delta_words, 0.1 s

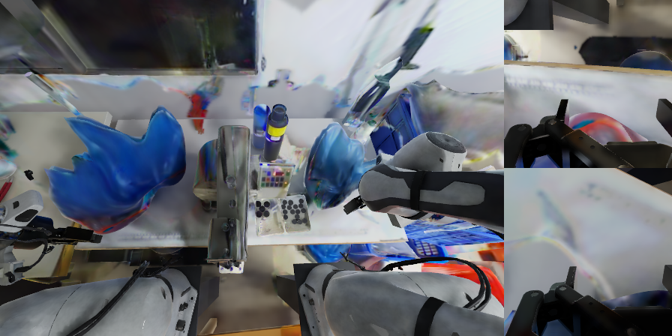R 370 643 184, -5 99 -11, -90 -9 -42, 88. L -467 608 69, 31 95 -3, -95 31 -4, 88. Camera 718, 2 89 46, 100 -2 0

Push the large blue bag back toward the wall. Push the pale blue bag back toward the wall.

R down 11 away 2 tipaway 0 L left 1 down 11 near 1 tipaway 0
